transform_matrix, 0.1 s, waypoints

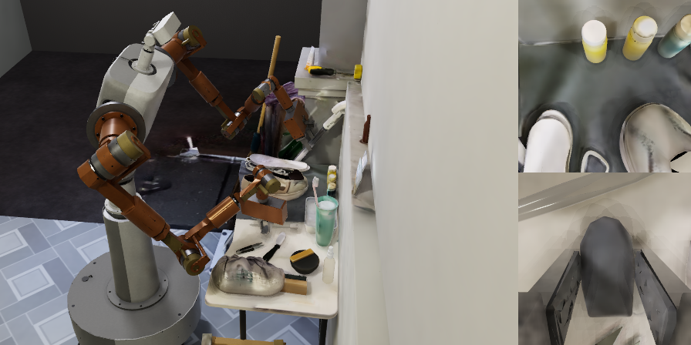R 387 -62 35, 6 20 -98, 95 -31 -1, 24. L 527 284 194, 53 -5 -85, -8 -100 1, 84. Camera 519 -1561 1300, -9 82 -56, 99 10 0
right matrix: 0.308 0.950 0.057 0.387 0.929 -0.313 0.195 -0.062 0.203 -0.007 -0.979 0.035; gripper: 0.024
left matrix: 0.845 -0.084 0.529 0.527 -0.068 -0.996 -0.050 0.284 0.531 0.006 -0.847 0.194; gripper: 0.084

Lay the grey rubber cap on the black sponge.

right matrix: 0.294 0.954 0.061 0.404 0.932 -0.301 0.203 -0.082 0.212 -0.003 -0.977 0.048; gripper: 0.000
left matrix: 0.847 -0.077 0.527 0.526 -0.064 -0.997 -0.043 0.283 0.529 0.003 -0.849 0.192
